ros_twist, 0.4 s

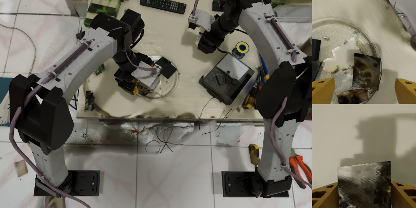R 488 -155 69, 14 26 -96, 90 -43 1, 50. L 328 65 83, -22 -33 -92, -83 55 0, 65. Camera 83 16 743, 25 0 -97, 1 -100 0

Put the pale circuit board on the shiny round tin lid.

right_twist: {linear: {x: -0.049, y: 0.041, z: 0.021}, angular: {x: 0.01, y: 0.05, z: -0.68}}
right_gripper: {position: 0.008}
left_twist: {linear: {x: 0.009, y: 0.063, z: 0.051}, angular: {x: -0.01, y: 0.01, z: 0.45}}
left_gripper: {position: 0.065}
